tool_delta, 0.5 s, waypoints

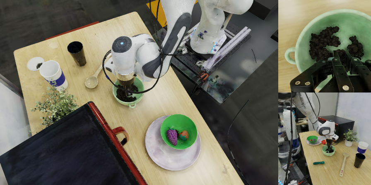R -61 903 464, 1 100 -1, 23 -1 -97, 17. Camera 940, -1 89 45, 100 1 0

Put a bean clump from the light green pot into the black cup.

R502499448501500502483
